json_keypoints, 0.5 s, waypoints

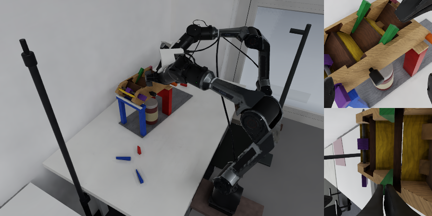R 418 17 275, 31 80 -51, -9 -51 -85, 0. L 353 133 304, 61 -49 -62, -67 -74 -9, 88. Camera -27 787 775, 38 -68 -63, -87 -49 0
{"right": {"points": [379.8, -79.3, 336.3, 418.5, 21.8, 283.6, 416.7, 11.6, 266.5]}, "left": {"points": [279.1, 190.8, 378.4, 316.7, 92.9, 299.0, 389.0, 172.3, 308.4]}}

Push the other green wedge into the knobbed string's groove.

{"right": {"points": [380.0, -69.5, 327.8, 418.3, 31.6, 274.8, 416.5, 21.4, 257.7]}, "left": {"points": [279.0, 190.8, 378.5, 316.6, 92.8, 299.2, 389.0, 172.4, 308.7]}}
